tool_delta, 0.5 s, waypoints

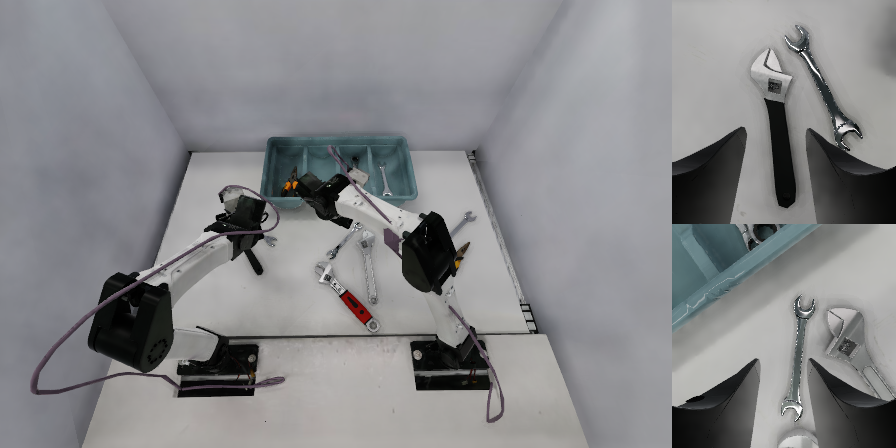R 35 740 489, 35 74 58, 84 2 -54, 40. L -272 758 432, -40 67 62, 88 10 46, 51. Camera 852, 1 85 53, 100 -1 0

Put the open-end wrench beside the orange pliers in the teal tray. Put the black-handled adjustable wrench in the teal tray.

R469518516486500510499 L492492514506514484499
